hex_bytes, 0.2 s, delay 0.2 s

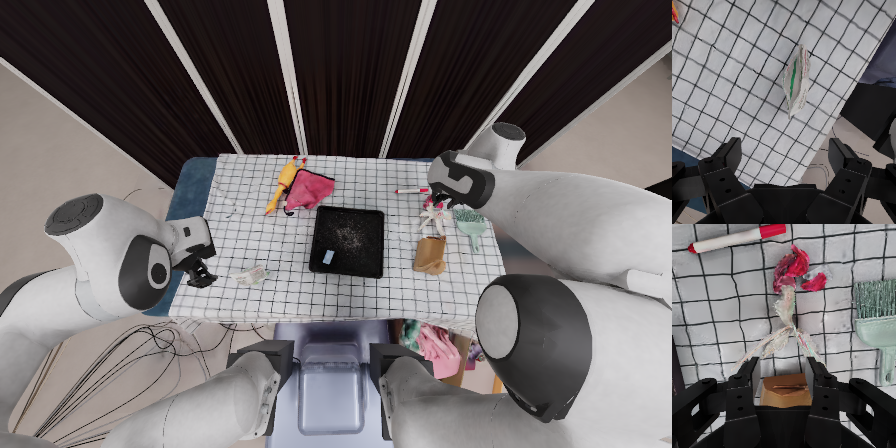R 383 688 362, 2 100 -2, 99 -2 -15, 40. L -344 588 124, 1 100 0, 44 0 -90, 75. Camera 852, 0 92 38, 100 0 0

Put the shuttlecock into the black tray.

84D82183B8048047A98788008008008008008001DB
